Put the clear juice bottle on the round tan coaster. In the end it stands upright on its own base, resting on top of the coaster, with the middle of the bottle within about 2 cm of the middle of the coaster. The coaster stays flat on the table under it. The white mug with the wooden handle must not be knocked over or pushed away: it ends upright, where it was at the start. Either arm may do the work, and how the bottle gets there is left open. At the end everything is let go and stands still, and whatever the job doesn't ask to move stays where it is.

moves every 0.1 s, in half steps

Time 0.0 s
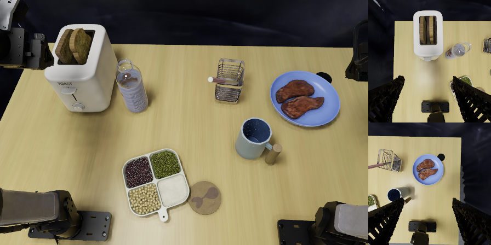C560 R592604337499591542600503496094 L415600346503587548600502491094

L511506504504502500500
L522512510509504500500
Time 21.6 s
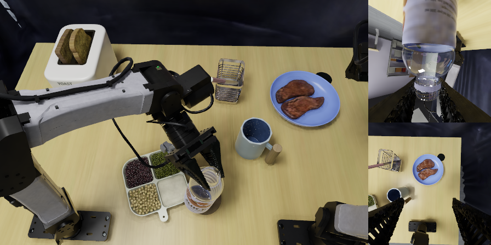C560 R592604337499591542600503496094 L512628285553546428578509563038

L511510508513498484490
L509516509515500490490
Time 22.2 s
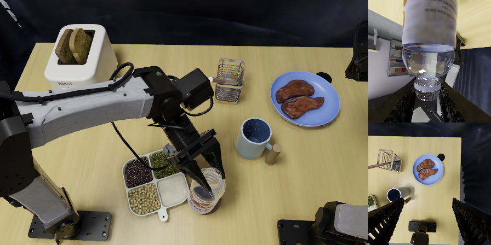C560 R592604337499591542600503496094 L512630285554545429578507563038

L505500507513498493490
L505498507513500493490
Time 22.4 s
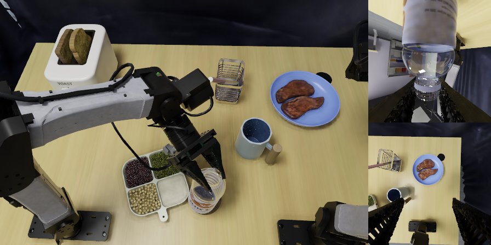C560 R592604337499591542600503496094 L512630285554545429578506563038

L503496506512500495490
L502494505511500497490
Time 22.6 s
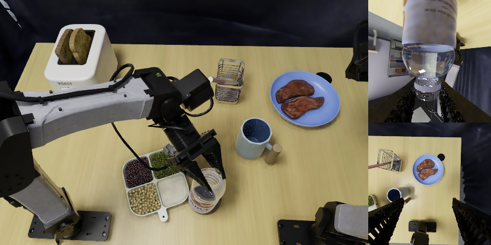C560 R592604337499591542600503496094 L512630285554545429578505563038

L502494505509498496490
L501494507508498498490
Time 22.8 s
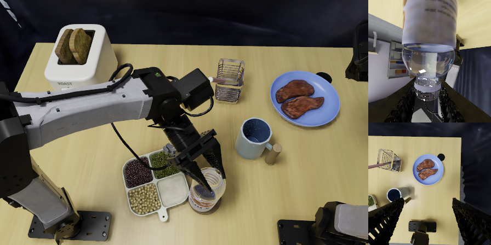C560 R592604337499591542600503496094 L513630286555547430578503563038

L502496505
L499496502
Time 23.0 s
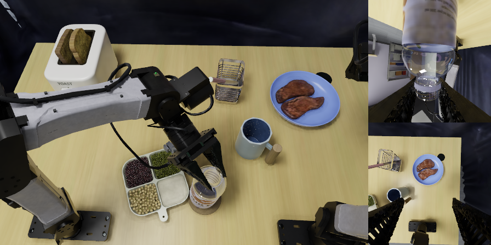C560 R592604337499591542600503496094 L513630286555548431578501563038

L500496500
L500494500
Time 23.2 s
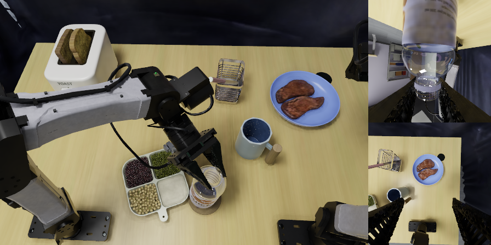C560 R592604337499591542600503496094 L513630286555548432578501563038

L500496500
L500496500
L500496500
L500496500
L501496498
L501496498
L501496498
L501496498498500499528
L501496498498500499528
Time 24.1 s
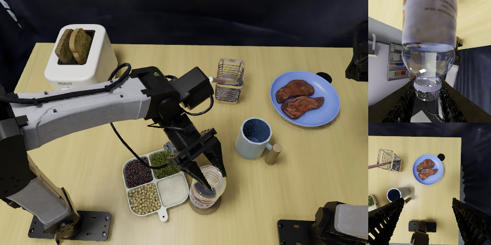C560 R592604337499591542600503496094 L513630286555548432577501563053

L500496500499500497524
hold
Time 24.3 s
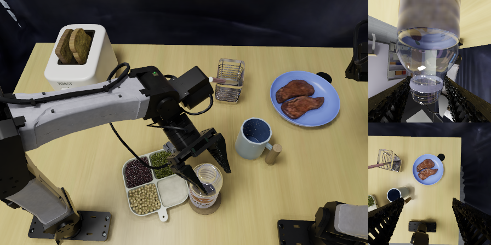C560 R592604337499591542600503496094 L513629286555547431578501563065

hold
L501504498
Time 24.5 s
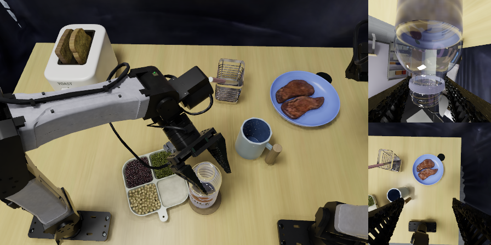C560 R592604337499591542600503496094 L513629286555547431578501563065

L494498506499502502528
L489492512499500502528
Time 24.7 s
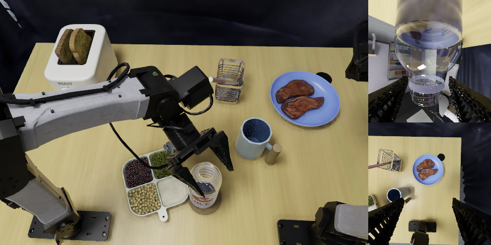C560 R592604337499591542600503496094 L513629286556547431578500563086

L478472527500502500513
L464460540
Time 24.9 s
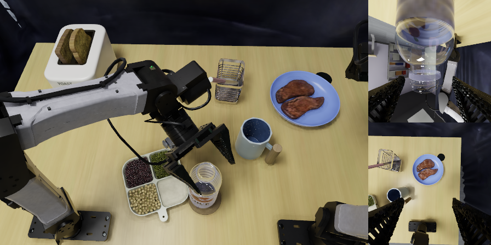C560 R592604337499591542600503496094 L512626289557547433577497564093

L457450545
L452458538492504510500
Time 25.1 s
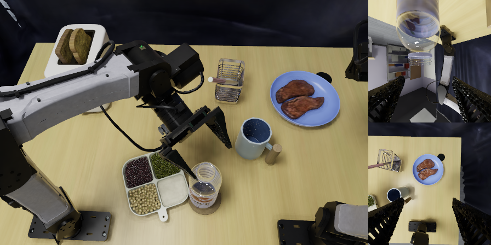C560 R592604337499591542600503496094 L510619295560547435576493564093

L456476522490506515500
L461488508487506516500
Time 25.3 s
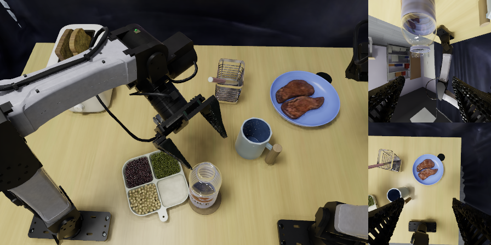C560 R592604337499591542600503496094 L507616297560547435576493564093

L472502496488506514500
L481510494488506514500
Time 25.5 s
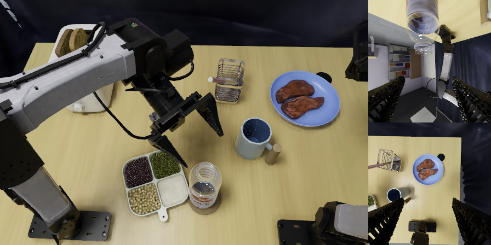C560 R592604337499591542600503496094 L506614297559547434577494564093

L487516495489504512500
L492516498492502511500
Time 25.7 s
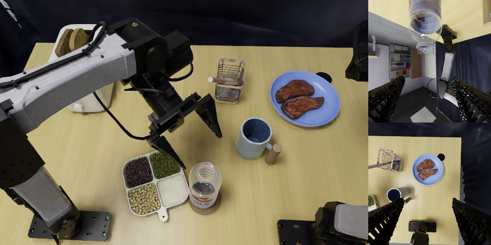C560 R592604337499591542600503496094 L505614297558547433578495563093

L494516499492502511500
L495516502492502511500
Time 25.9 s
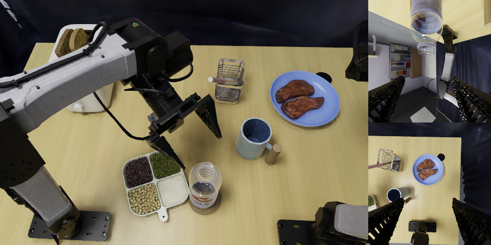C560 R592604337499591542600503496094 L505615297557547432578497563093

L495514502492502510500
L497510501496500507500
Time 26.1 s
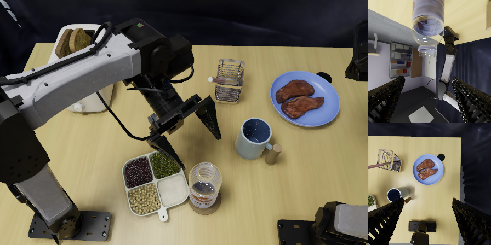C560 R592604337499591542600503496094 L505616297555546431578500563093

L496502498
hold
